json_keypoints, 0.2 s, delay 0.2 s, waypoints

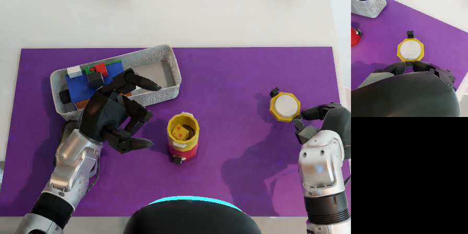R 338 -194 60, 49 57 -65, 69 -71 -10, 12, tips -30 75 133, -27 94 125, -56 41 57. L 270 77 211, -23 -88 42, 94 -9 32, 75, tips 11 40 133, 9 127 137, 44 42 57. Camera 13 6 855, 37 4 -93, 8 -100 -1
{"right": {"points": [279.0, -263.2, 138.7, 327.2, -183.0, 61.8, 349.2, -205.7, 58.5], "thumb": [-29.6, 75.2, 132.7], "index": [-27.1, 93.8, 125.0], "middle": [-56.4, 40.5, 56.8]}, "left": {"points": [297.1, 182.7, 160.5, 315.0, 73.1, 226.4, 224.9, 81.6, 195.8], "thumb": [10.7, 39.5, 133.2], "index": [9.0, 127.5, 136.5], "middle": [43.5, 42.3, 57.2]}}

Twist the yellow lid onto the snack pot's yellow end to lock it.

{"right": {"points": [266.3, -210.0, 169.7, 298.1, -101.3, 128.8, 316.8, -108.4, 129.3], "index": [-27.1, 93.9, 125.0]}, "left": {"points": [296.5, 180.8, 161.0, 317.0, 71.3, 228.6, 221.1, 80.5, 196.2], "thumb": [10.5, 40.1, 133.2], "index": [9.0, 127.3, 136.6], "middle": [43.5, 42.3, 57.1]}}
